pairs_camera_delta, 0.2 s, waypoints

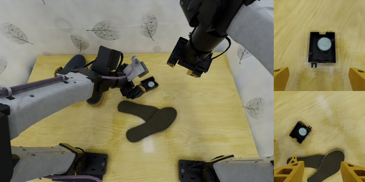R 145 -76 433, -3 26 97, 89 45 -10, 46. L 3 -39 557, 65 0 76, 44 82 -37, 75. Camera 562, -4 -41 -91

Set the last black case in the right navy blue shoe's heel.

R: position x=+4 y=-1 z=-8 rotation rx=+1.6 ry=+0.5 rz=-0.4 | L: position x=+3 y=+7 z=+4 rotation rx=-1.4 ry=+1.1 rz=+1.2
